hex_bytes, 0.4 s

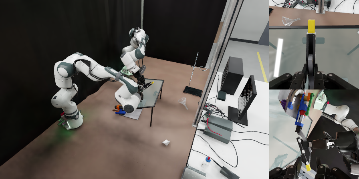R 53 777 1053, 27 23 93, -40 -86 33, 34. L 96 826 1179, 54 82 -18, -33 2 -94, 16. Camera 1122, 0 60 80, 100 0 0

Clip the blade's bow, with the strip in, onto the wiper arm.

8008008008008008009E783E8058E8800481817FFF
